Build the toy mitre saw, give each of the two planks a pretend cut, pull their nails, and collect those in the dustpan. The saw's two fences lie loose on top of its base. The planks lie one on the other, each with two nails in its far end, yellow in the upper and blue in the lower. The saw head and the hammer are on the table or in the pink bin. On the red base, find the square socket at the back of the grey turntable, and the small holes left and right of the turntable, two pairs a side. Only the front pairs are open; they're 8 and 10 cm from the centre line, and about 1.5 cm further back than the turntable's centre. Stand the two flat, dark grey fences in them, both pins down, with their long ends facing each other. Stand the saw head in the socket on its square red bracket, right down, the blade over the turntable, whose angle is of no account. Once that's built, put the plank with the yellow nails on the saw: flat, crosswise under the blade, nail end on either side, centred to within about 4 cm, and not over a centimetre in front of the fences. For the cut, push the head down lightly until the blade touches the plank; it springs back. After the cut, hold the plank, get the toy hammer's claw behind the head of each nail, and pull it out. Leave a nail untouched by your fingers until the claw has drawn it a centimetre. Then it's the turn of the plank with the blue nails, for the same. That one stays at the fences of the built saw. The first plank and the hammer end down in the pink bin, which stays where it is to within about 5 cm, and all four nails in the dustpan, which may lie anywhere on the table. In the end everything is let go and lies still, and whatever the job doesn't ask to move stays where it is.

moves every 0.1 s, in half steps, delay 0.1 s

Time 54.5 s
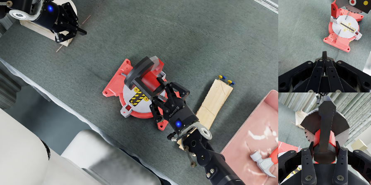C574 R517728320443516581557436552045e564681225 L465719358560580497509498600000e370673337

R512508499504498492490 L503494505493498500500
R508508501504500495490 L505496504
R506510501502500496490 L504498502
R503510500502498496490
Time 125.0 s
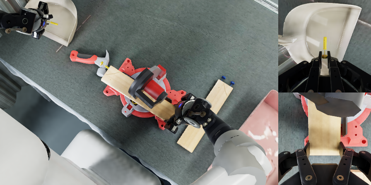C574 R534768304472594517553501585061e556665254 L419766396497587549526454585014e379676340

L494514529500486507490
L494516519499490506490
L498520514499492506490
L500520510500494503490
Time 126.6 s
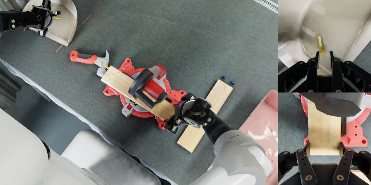C574 R534768304472594517553501585061e556665254 L417775403484587547519456588026e391685341

hold
hold
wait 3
L502484496
L505468494
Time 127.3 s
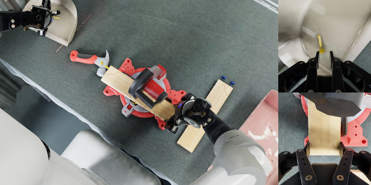C574 R534768304472594517553501585061e556665254 L417775403484587547519456588026e391684341

L519460482501504494500
L534460469499510491500
L540468460499512491500
L548476457501514492500
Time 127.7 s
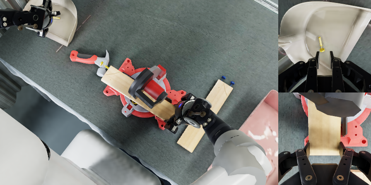C574 R534768304472594517553501585061e556665254 L422768397490587547522456587026e385679341

L543484457501512492500
L543486457500512490500
L545486453500514490500
L547486452500514490500
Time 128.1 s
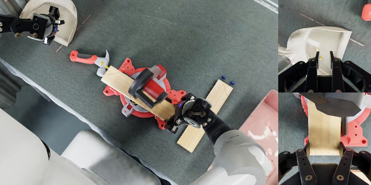C574 R534768304472594517553501585061e556665254 L431764387500588548528454584026e382677341

L548486454499514491500
L547486452499514491500
L548486454500514490500e494512495
L547486452500514490500e495514493
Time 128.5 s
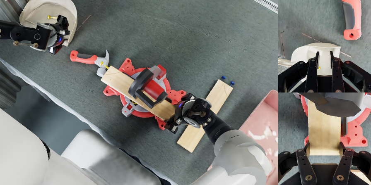C574 R534768304472594517553501585061e556665254 L441761377512587547534452581026e381676340

L545490449499512491500
L544490452500512493500
L549488451499514491505
L551488447500514490505
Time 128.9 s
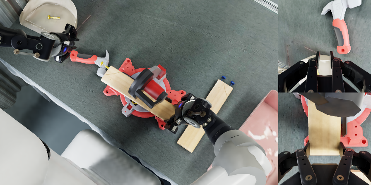C574 R534768304472594517553501585061e556665254 L451758367522586546539450577027e381678340

L549488451500514490500
L549490448499516491500
L549490448499514491500
L548490449499514491500
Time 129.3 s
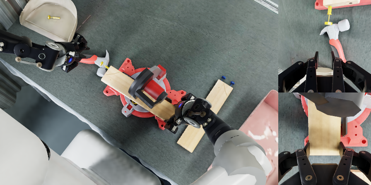C574 R534768304472594517553501585061e556665254 L461755356533584543543446572031e383680340

L542496458499512491500e514522495
L536500467498510494500e514524495
L529504472499508496500
L520502483
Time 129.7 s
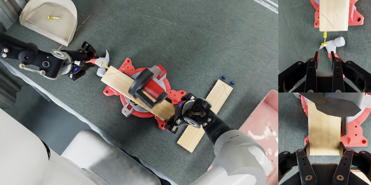C574 R534768304472594517553501585061e556665254 L469754349541583539547444569031e386683340

L514508492
L516512498499502498500
L514512500
L510510500
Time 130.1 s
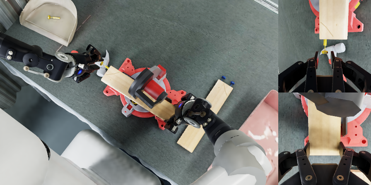C574 R534768304472594517553501585061e556665254 L473756347543582538547444568031e389685340

L508512501
L507514503
L505514504
L505510504
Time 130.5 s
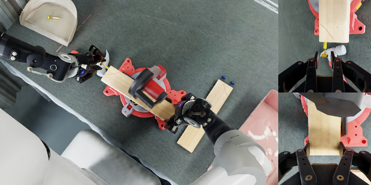C574 R534768304472594517553501585061e556665254 L474758348543582538547444568031e391686340

L501506502500500500493
L500504500500500500493
L500504500500500500487
L500502500500500500487
